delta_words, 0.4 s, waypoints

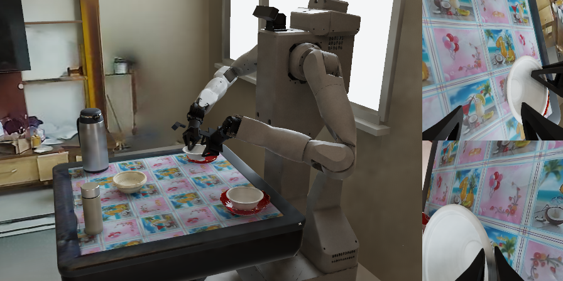R -102 740 1916, -16 66 -73, -44 62 65, 9. L -32 679 1748, -58 67 47, -6 -60 80, 57. Camera 874, 0 34 94, 100 0 0

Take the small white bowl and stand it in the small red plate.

R right 2 down 13 away 66 tipaway 1 ccw 5 close 2 L right 11 up 23 near 7 tipaway 0 open 3
